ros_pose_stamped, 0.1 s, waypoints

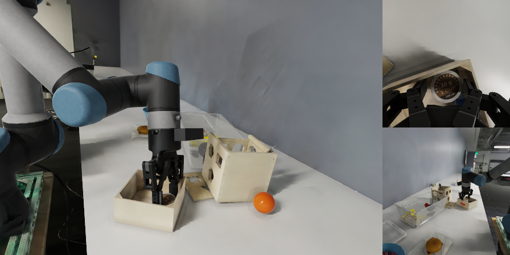R 375 -226 50, -5 -34 -94, -80 -55 24, 57. Camera 208 -633 367, 45 84 -31, 89 -44 8
pose: {position: {x: 0.3754, y: -0.2256, z: 0.0503}, orientation: {x: 0.879, y: -0.444, z: 0.053, w: 0.166}}
gripper: {position: 0.0573}

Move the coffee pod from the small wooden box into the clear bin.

pose: {position: {x: 0.3740, y: -0.2265, z: 0.0522}, orientation: {x: 0.878, y: -0.448, z: 0.049, w: 0.163}}
gripper: {position: 0.0068}
